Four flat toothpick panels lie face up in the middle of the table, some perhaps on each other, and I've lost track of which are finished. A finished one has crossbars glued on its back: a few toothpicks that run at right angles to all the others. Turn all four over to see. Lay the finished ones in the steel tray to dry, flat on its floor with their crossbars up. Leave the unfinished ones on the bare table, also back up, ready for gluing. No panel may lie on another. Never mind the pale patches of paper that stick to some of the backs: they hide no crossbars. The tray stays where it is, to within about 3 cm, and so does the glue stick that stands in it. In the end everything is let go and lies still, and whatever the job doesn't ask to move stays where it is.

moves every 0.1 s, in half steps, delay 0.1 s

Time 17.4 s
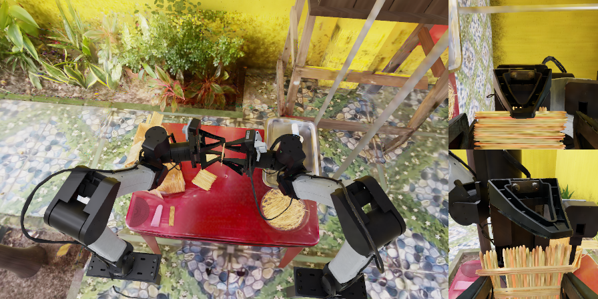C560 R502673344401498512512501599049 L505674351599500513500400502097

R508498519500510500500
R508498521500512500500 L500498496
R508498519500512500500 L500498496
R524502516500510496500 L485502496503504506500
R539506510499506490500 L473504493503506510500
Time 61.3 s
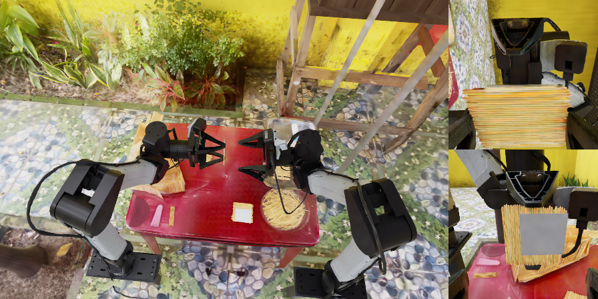C560 R514674344400502501501502600086 L505673346600499494499400501067

R465492516
R469492515504502500500
R469490513
R477490512
R479490512
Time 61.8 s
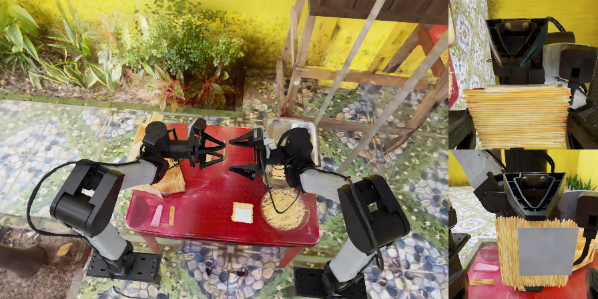C560 R508674344400502501501502600086 L505673346600499494499400501067

R479492512
R475490511
R477490508
R479490510
R485490512504502500495
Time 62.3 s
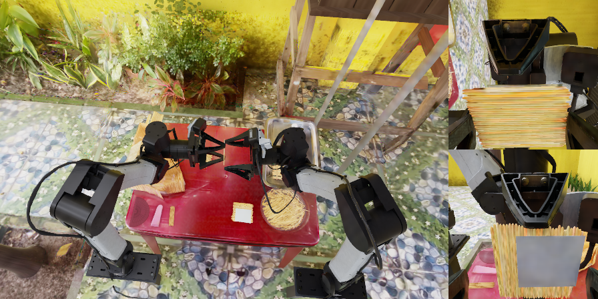C560 R506674344400502501501502600086 L505673346600499494499400501067

R489490511504502500495
R491490509502502500492
R491490509504502500492
R491488507504502502492
R493490507504502502492
